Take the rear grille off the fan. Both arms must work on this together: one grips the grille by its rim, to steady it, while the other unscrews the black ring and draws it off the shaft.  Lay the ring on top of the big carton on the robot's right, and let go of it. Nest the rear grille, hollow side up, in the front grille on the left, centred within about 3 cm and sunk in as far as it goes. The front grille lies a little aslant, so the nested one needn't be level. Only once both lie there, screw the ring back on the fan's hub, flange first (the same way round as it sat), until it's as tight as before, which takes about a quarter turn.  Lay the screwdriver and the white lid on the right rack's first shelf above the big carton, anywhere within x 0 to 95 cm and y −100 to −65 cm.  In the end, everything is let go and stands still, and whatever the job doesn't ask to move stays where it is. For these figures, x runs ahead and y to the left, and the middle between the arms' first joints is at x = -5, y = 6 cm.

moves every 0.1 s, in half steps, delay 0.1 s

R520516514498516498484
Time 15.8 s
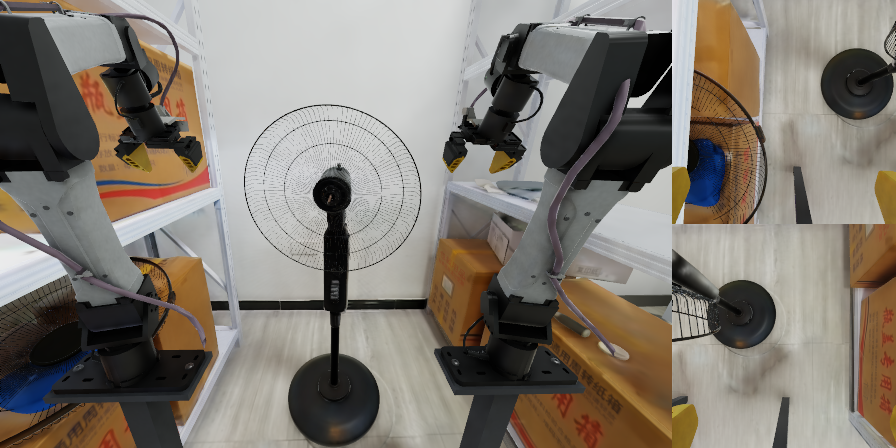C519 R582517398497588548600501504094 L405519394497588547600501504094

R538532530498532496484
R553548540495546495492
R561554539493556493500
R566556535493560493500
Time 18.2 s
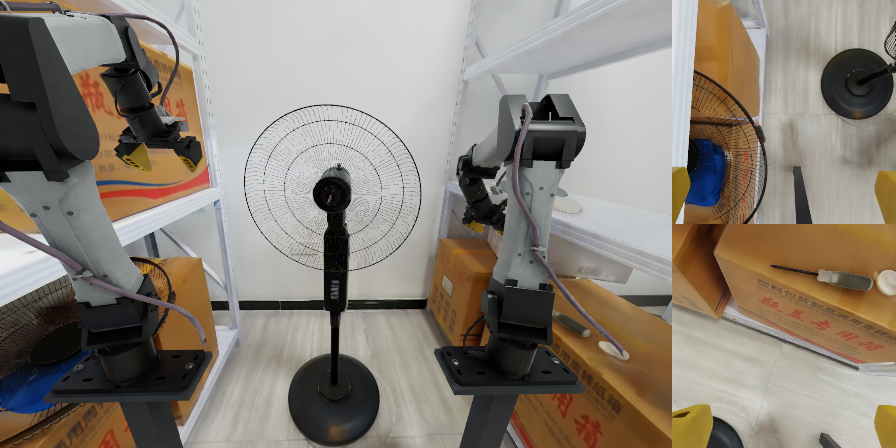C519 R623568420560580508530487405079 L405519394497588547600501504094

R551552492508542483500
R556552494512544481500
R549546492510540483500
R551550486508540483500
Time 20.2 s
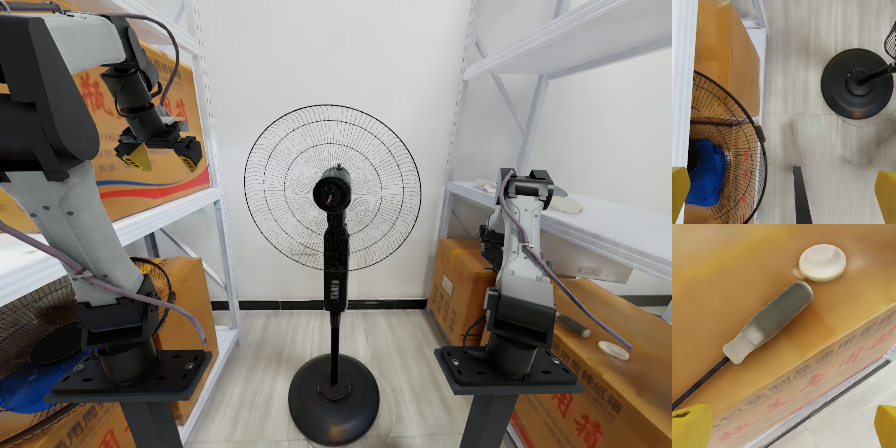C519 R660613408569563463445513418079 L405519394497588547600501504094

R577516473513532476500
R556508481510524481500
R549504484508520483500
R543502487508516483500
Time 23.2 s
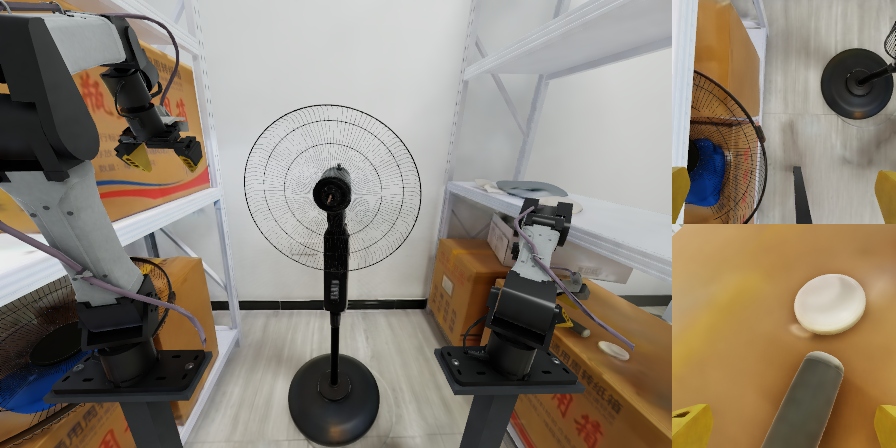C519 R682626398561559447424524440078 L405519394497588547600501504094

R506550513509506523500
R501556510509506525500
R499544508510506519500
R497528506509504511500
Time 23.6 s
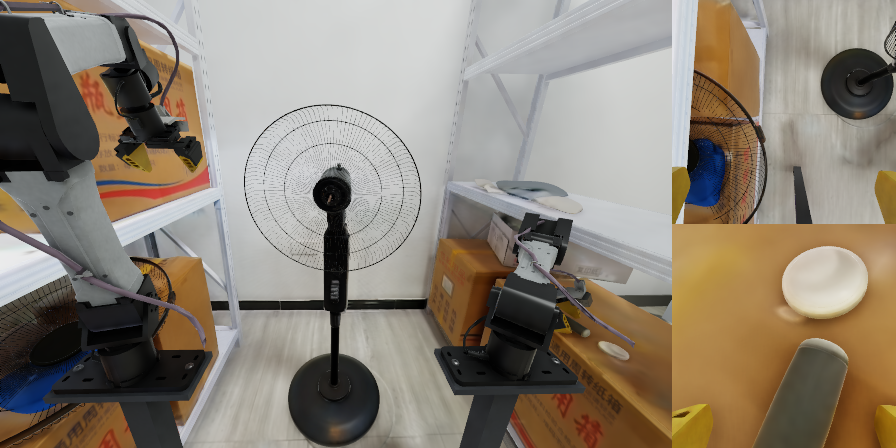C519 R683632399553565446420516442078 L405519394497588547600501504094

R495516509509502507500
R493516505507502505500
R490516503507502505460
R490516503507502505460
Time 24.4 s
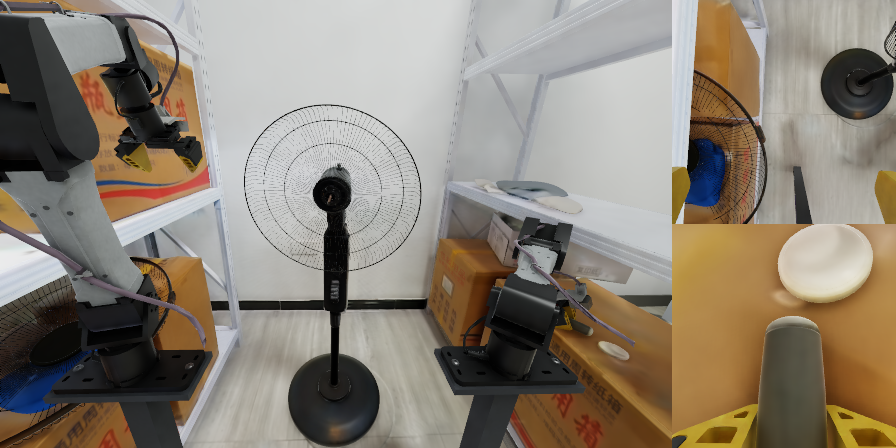C519 R683633400551568448419517444028 L405519394497588547600501504094

R496506498500500502493
R496506498500500502493
R494494497
R489480495
R475466493
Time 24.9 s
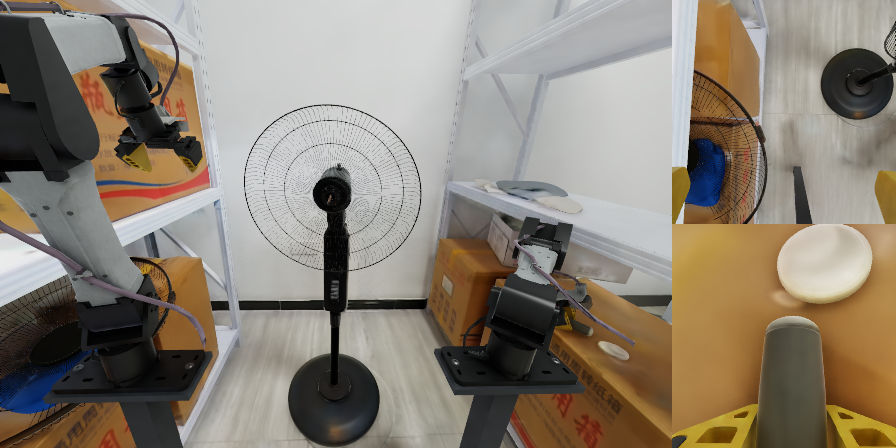C519 R683633399551568447419516444028 L405519394497588547600501504094

R465454496
R476454505
R494454517505498495490
R507452525507498493490
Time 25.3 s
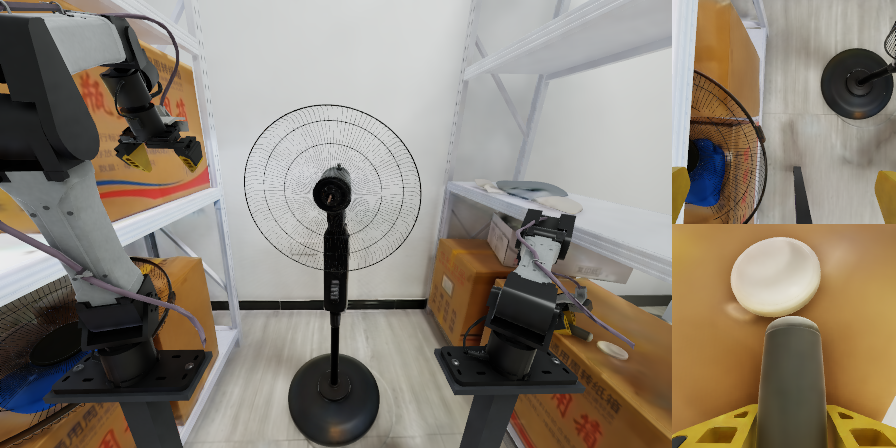C519 R677633394546569444417510445028 L405519394497588547600501504094

R509452527507496491490
R511452529509496491490
R511452527507496491490
R511452527505496491490
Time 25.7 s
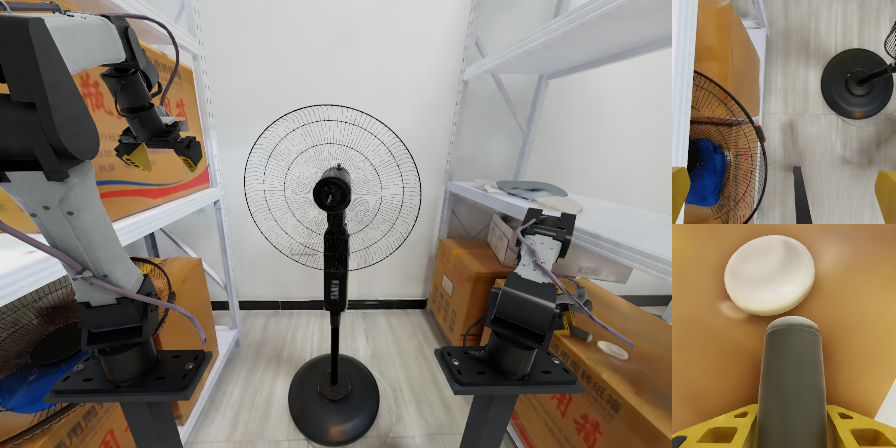C519 R677633394545570445417510445028 L405519394497588547600501504094

R515456522505496489490
R514466516503498490490
R510480503499500494490
R505494495
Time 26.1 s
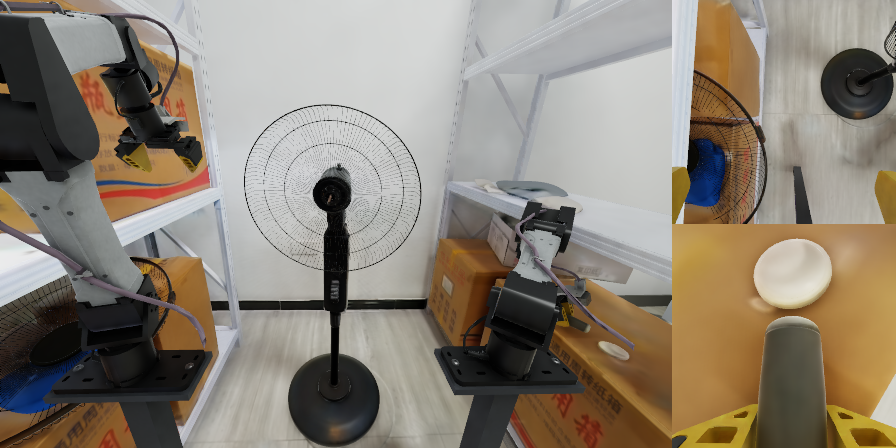C519 R678628398549570448418516444028 L405519394497588547600501504094

R504500498
R504500498
hold
hold
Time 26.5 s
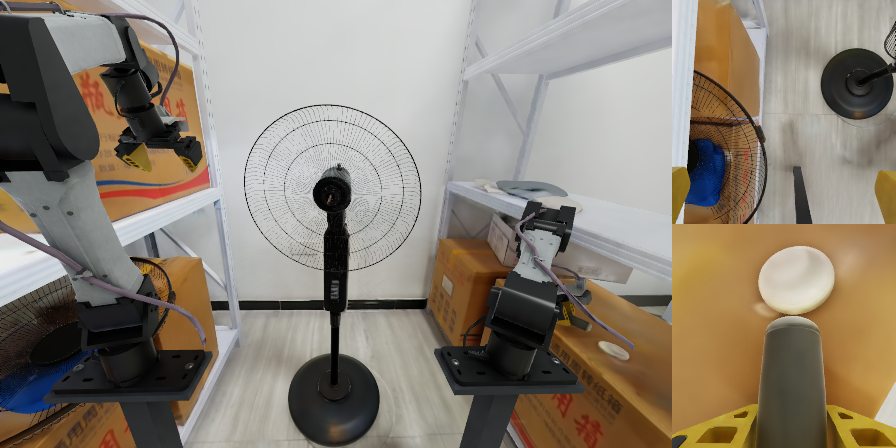C519 R678627398550569448419516444028 L405519394497588547600501504094

hold
hold
R500506498
R498508496
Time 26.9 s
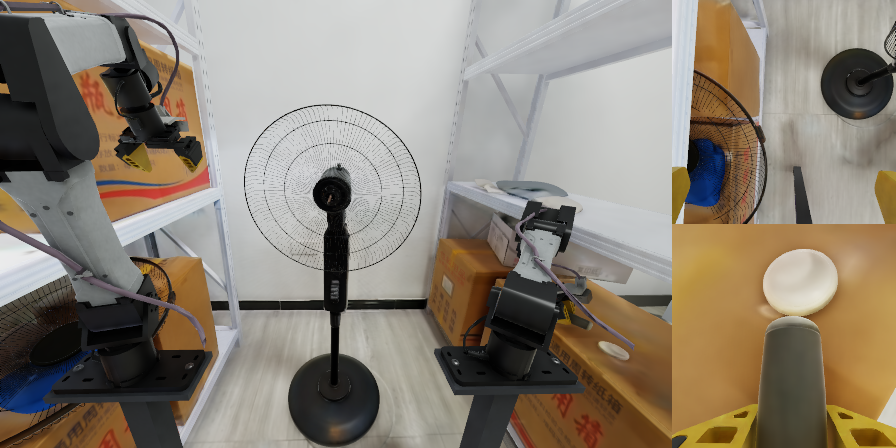C519 R679627398550569448419517444028 L405519394497588547600501504094

R498508496
R498508496
R498508496
R498508496
R498508496
R498508496
R473496507496494500490
R448484516494486499490
R425470527492480499490
R444452535498482496490
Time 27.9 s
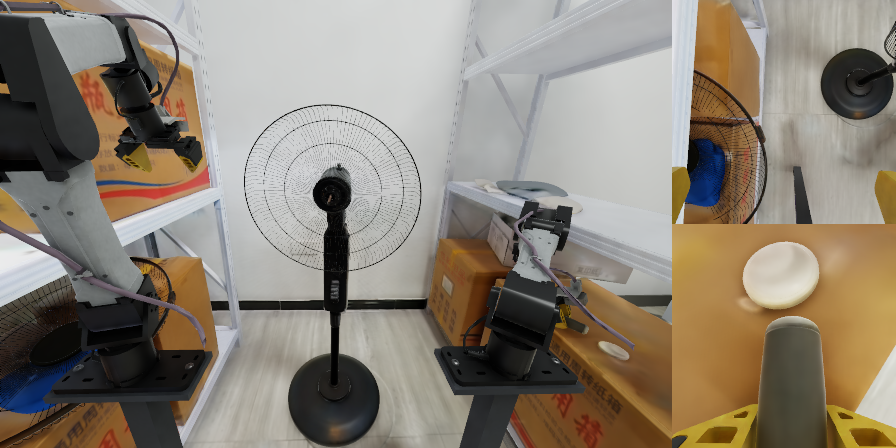C519 R671630397550568446421510439028 L405519394497588547600501504094

R447412544503478492490
R434390540503476490490
R419372532499470494490
R412368536501466494490
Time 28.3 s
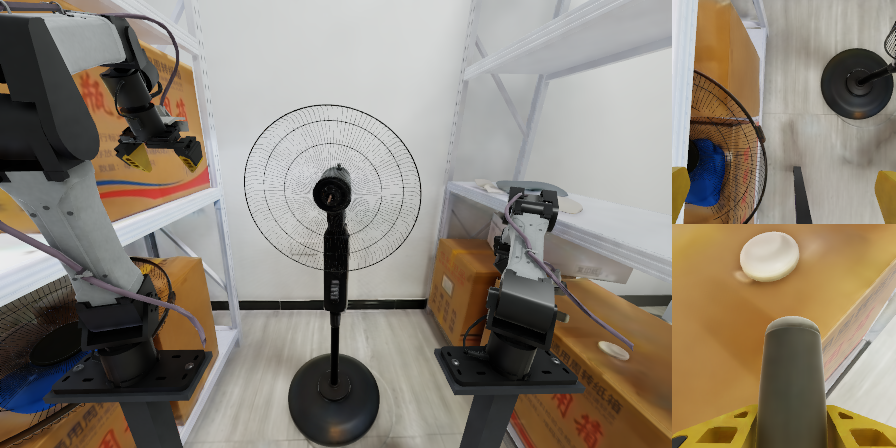C519 R659619402557566452429510430028 L405519394497588547600501504094

R419364528502464496490
R427362516502464498490
R436358505502464498490
R442356501502464500490
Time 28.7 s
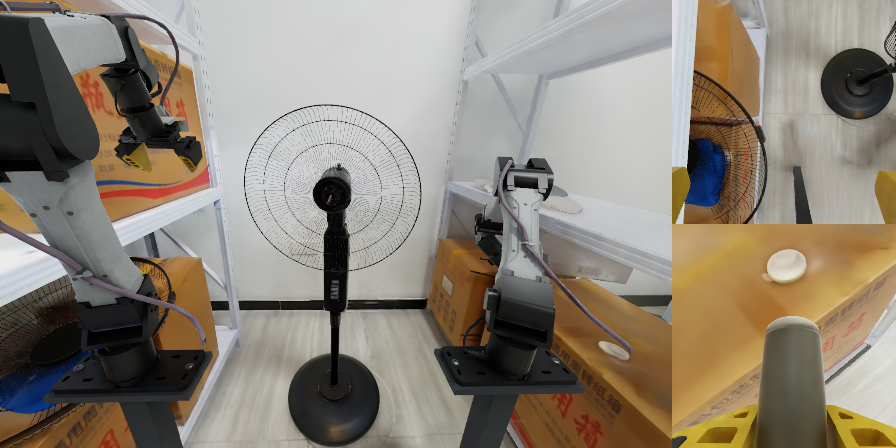C519 R646599405566566464443512419028 L405519394497588547600501504094

R447356496502464500490
R449356494500462502490
R452360485498462502490
R454362481498462504490
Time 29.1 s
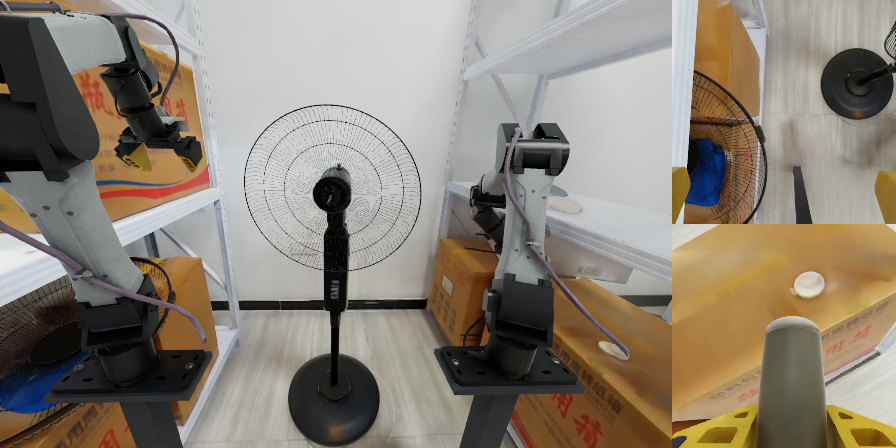C519 R639575406572566478458517411028 L405519394497588547600501504094

R461366474498462504490
R467368472501460506490
R488372467499460506490
R504376465497460506490
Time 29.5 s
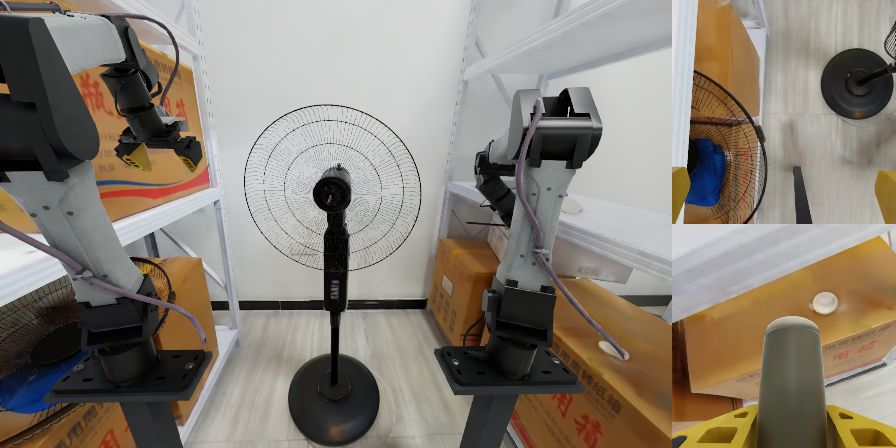C519 R635554403574566491472519406028 L405519394497588547600501504094

R540390465495464509490
R572396465495470509490
R581418470495472507490
R574440477495472507490
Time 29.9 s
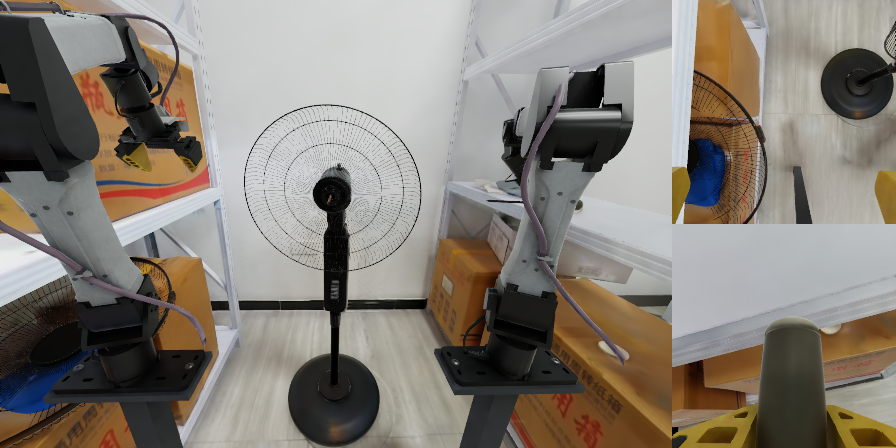C519 R646536395573569499482517403028 L405519394497588547600501504094

R567454484497472506490
R544462497500478504490
R548474498500478504490
R560484499500480504490
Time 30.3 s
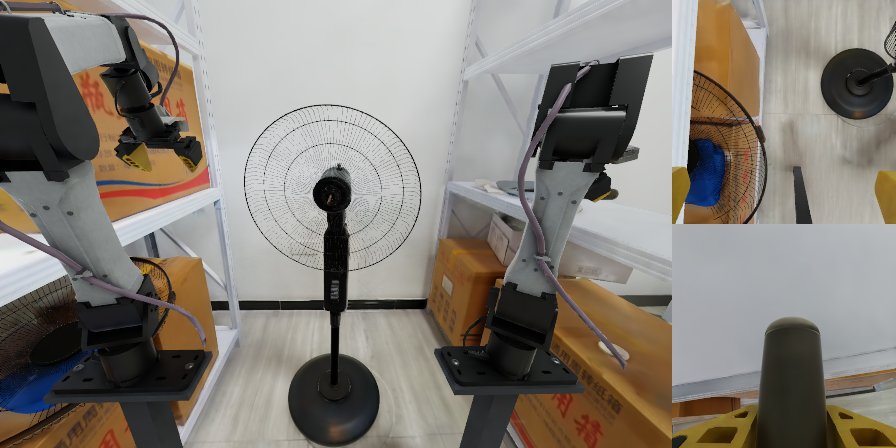C519 R656530392571570503489515402028 L405519394497588547600501504094

R577484491498482504490
R556488496498482504490
R556488498500480502490
R564488497502480502490
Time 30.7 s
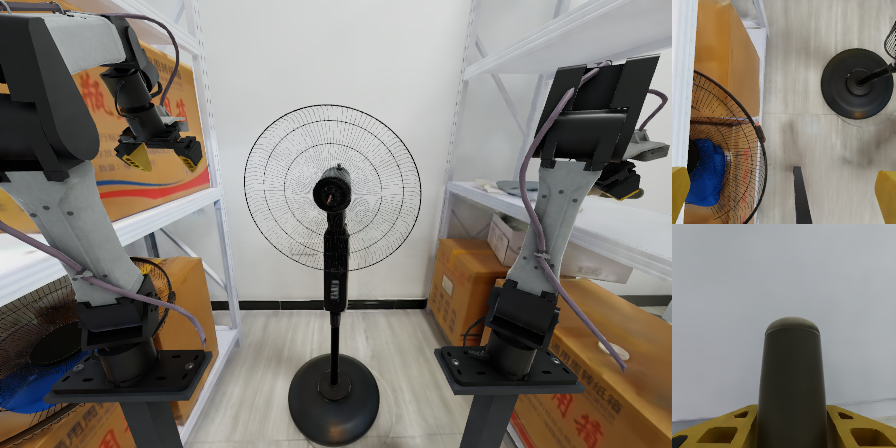C519 R667529388570572504492513401028 L405519394497588547600501504094

R579486491502480502490
R558492495502482502490
R556494498502480500490
R562494497504480500490
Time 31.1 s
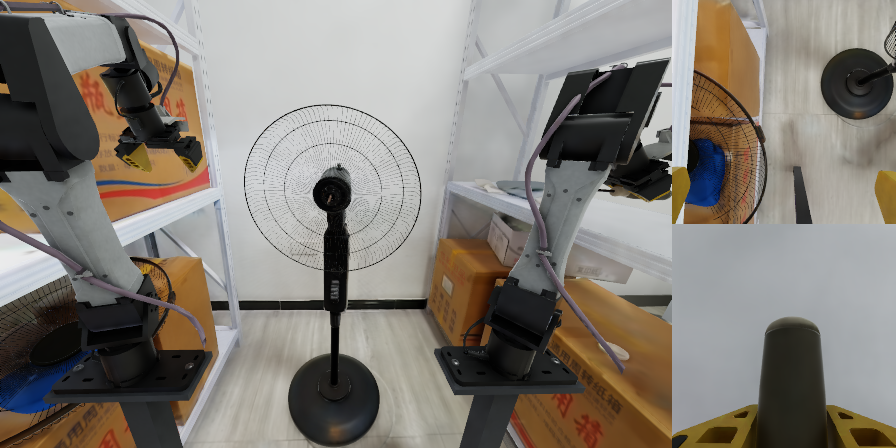C519 R677529385569573505494512401028 L405519394497588547600501504094

R579494489504480500490
R560496493504482500490
R558504497504480498490
R562504499504478498490
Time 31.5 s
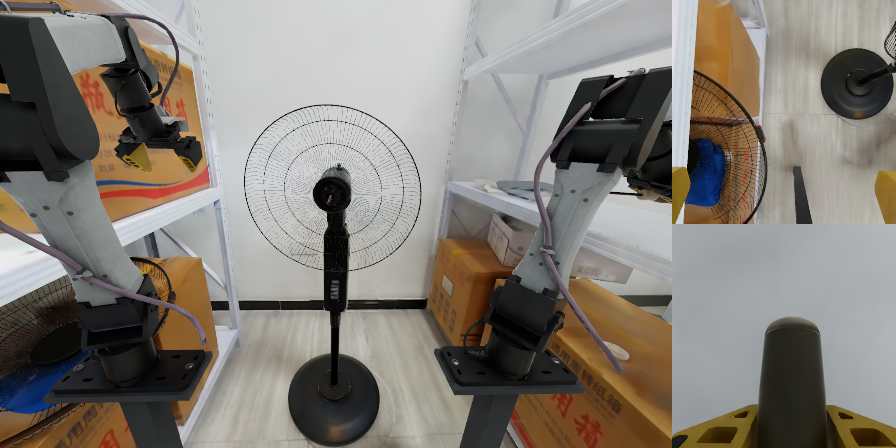C519 R688530381568573507498512401028 L405519394497588547600501504094

R577508491504480498490
R557508491502482498490
R554518496504482498490
R555522502504480496490
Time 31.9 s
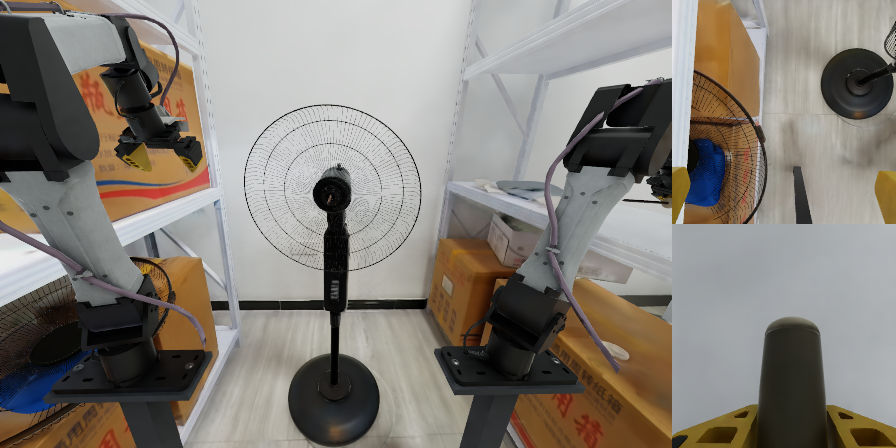C519 R699534377567573509502511401028 L405519394497588547600501504094

R568530498504480496490
R550528496502482498490
R550528498504482498490
R557524501504482496490
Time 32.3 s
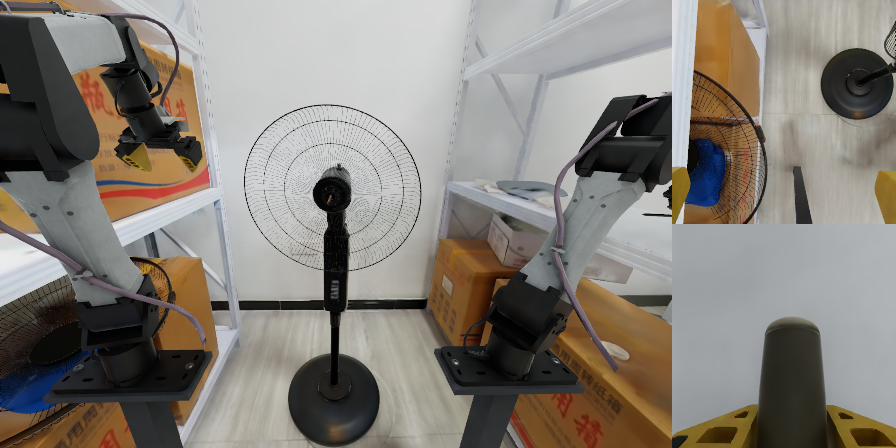C519 R708541374567573511506510401028 L405519394497588547600501504094

R568530498503482494490
R550526498504484496490
R543528505504486498490
R544522515505486495490
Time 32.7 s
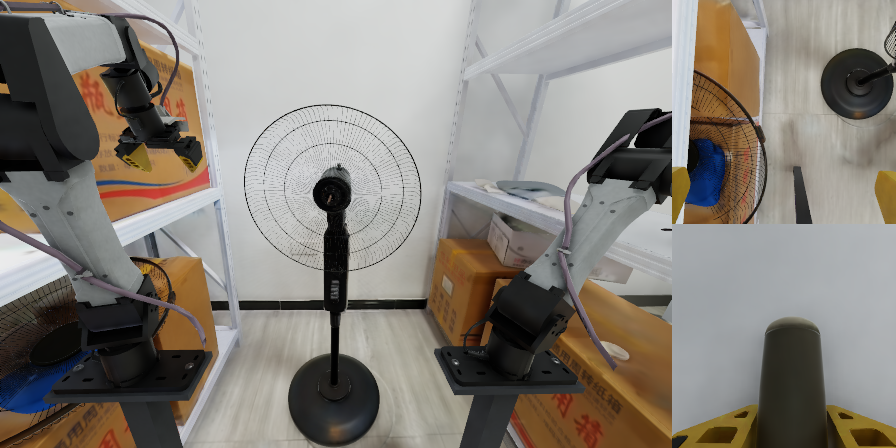C519 R717549372567574512508509401028 L405519394497588547600501504094

R541518519507486493490
R526522513505488495490
R513514509504490500490
R507516507504492502490
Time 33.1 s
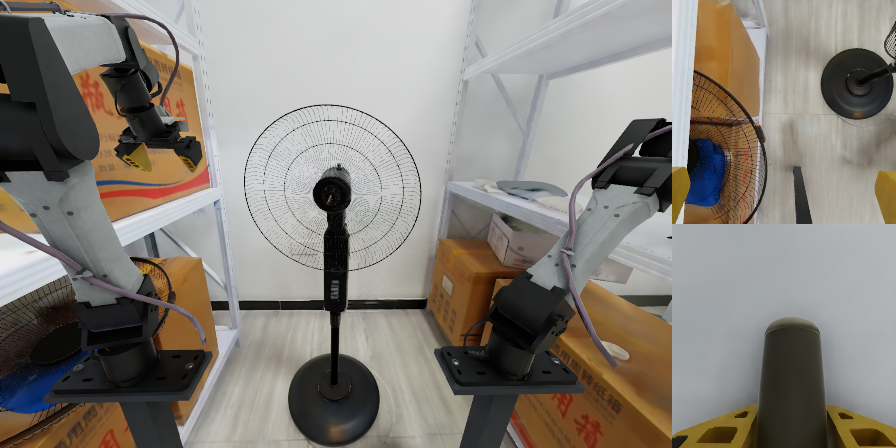C519 R722550374569571514511510401028 L405519394497588547600501504094

R505514507504492502490
R503514508504492502490
R503514506504492502529
R503514508504492502529
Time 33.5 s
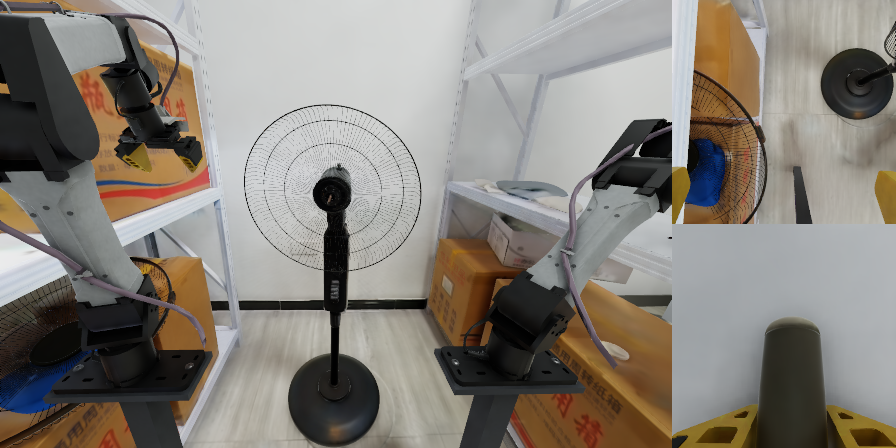C519 R722550374569570515511510401038 L405519394497588547600501504094

R500514504502492504517
R498516502500494504500
R498516502
R498514502
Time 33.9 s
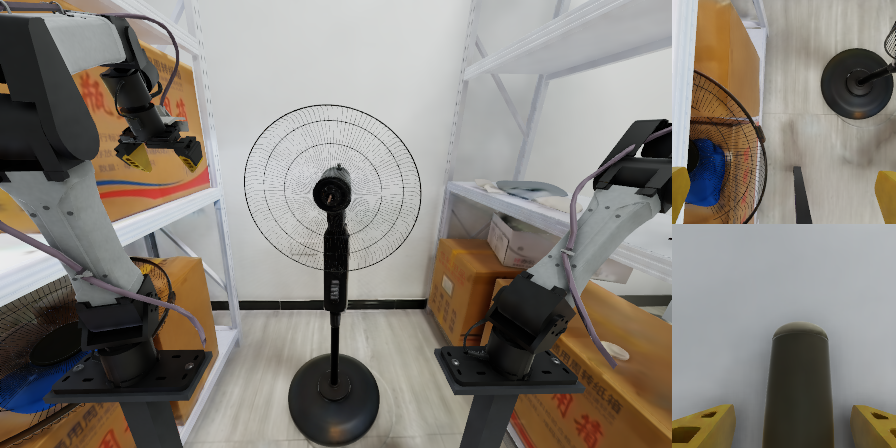C519 R722550374569570518514511402055 L405519394497588547600501504094

R484492498
R471468493
R459446491
R450420488
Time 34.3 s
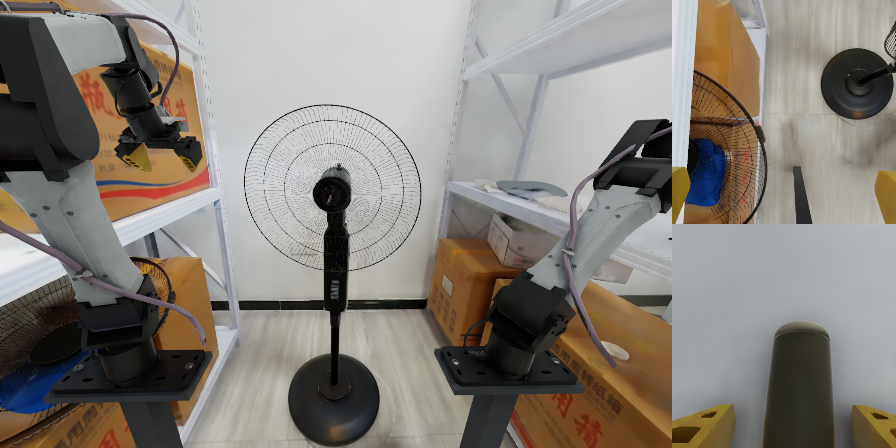C519 R720550374567572518515510402055 L405519394497588547600501504094

R463424490
R479424496505502489500
R488426497505502487500
R488430497505502487500
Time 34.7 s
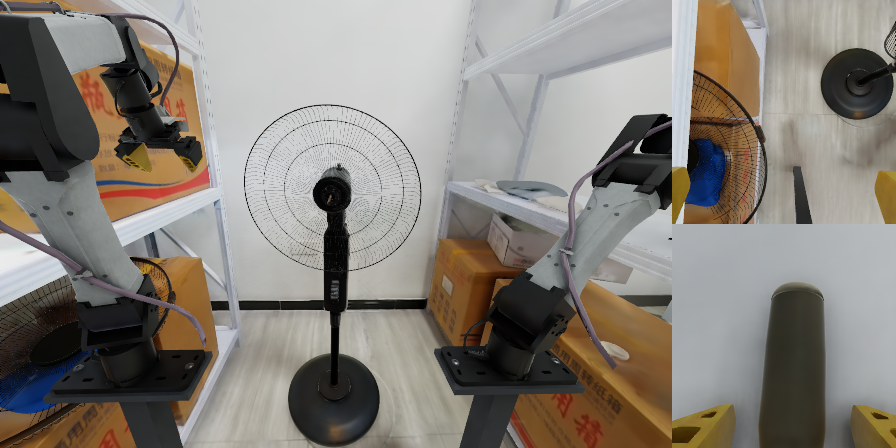C519 R717550373564575517515510402055 L405519394497588547600501504094

R488430497505502487500
R487430495505502487500
R490436497505502489500
R492458497503502494500
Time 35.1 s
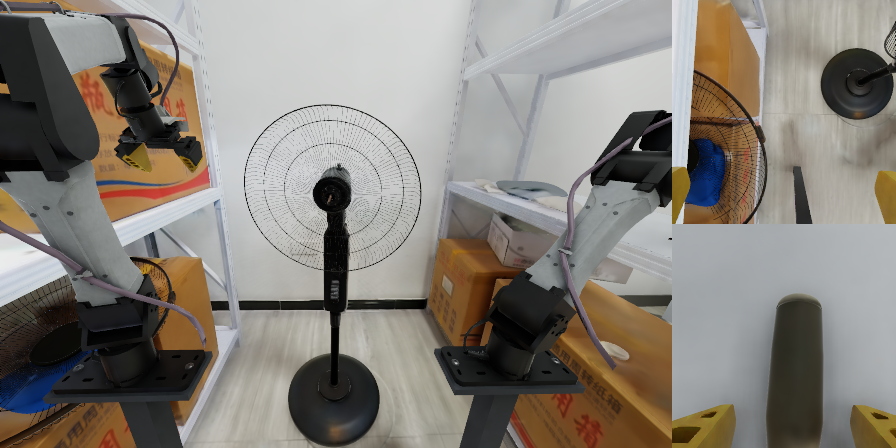C519 R716544373566573518515511402055 L405519394497588547600501504094

R496484498
hold
R502504502
hold
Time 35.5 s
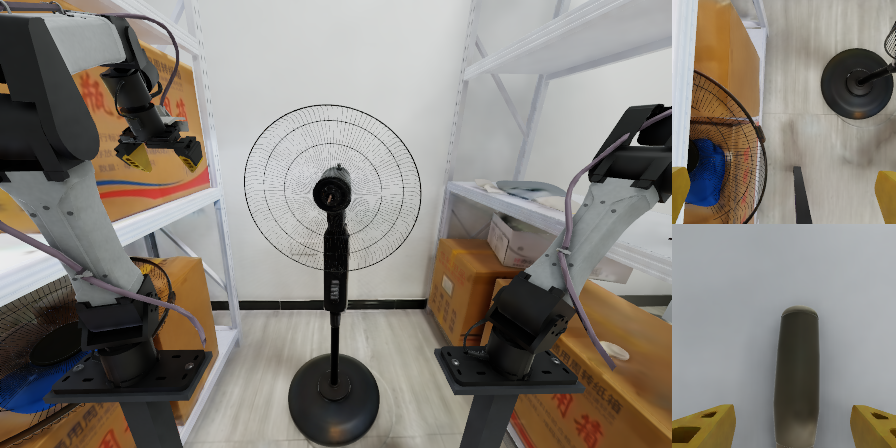C519 R715541373567571519515512402055 L405519394497588547600501504094

hold
hold
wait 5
R502504500
R502506500
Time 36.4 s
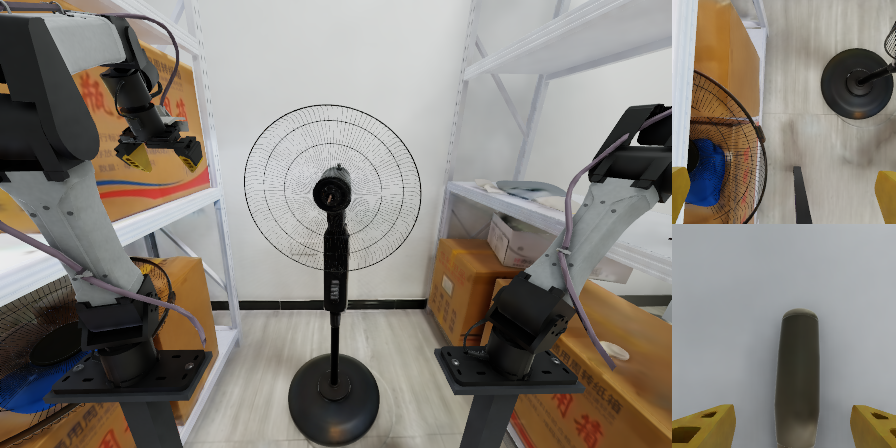C519 R715540373568571519515512402055 L405519394497588547600501504094

R502508500
R502508500
R500508502
R500508502
R475498511498502500539
R448488518494504499539
R424478525492506499518
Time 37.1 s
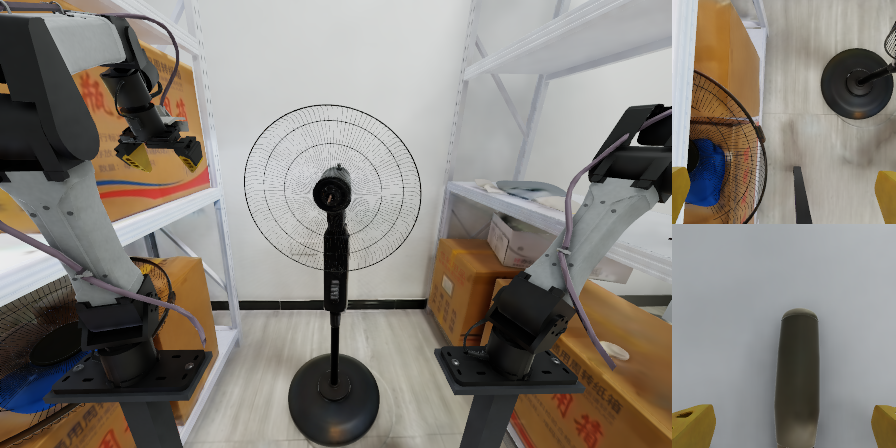C519 R714543373566573517514511402093 L405519394497588547600501504094

R434458524495504493500
R432438518497506488500
R425444509497508488500
R411454512495508489500
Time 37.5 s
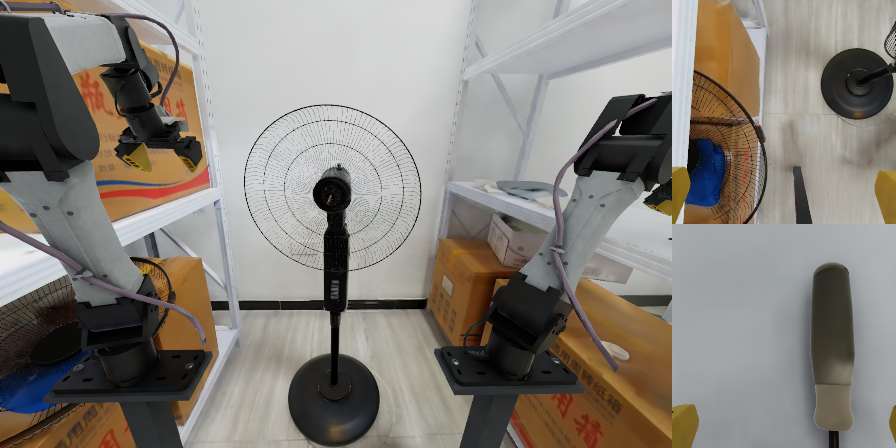C519 R703539378567573515514508401093 L405519394497588547600501504094

R431462512495508491500
R430464508495508491500
R424472503495508491500
R410474506495508491500
